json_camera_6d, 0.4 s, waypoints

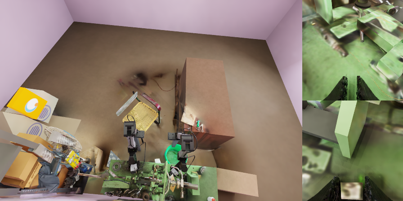R -144 665 1300, 13 98 15, -98 15 -10, 29. L 158 694 1270, -70 72 1, -67 -65 34, 13. Camera 1470, 0 -52 -85
{"right": {"position": [-0.144, 0.665, 1.300], "rotation": [0.118, 0.135, -0.984, -0.984, 0.150, -0.098], "gripper": 0.029}, "left": {"position": [0.158, 0.694, 1.270], "rotation": [-0.250, -0.234, -0.940, -0.674, -0.655, 0.342], "gripper": 0.013}}

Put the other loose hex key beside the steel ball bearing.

{"right": {"position": [-0.145, 0.665, 1.304], "rotation": [0.118, 0.147, -0.982, -0.984, 0.150, -0.096], "gripper": 0.021}, "left": {"position": [0.115, 0.726, 1.268], "rotation": [-0.276, -0.275, -0.921, -0.592, -0.706, 0.388], "gripper": 0.012}}
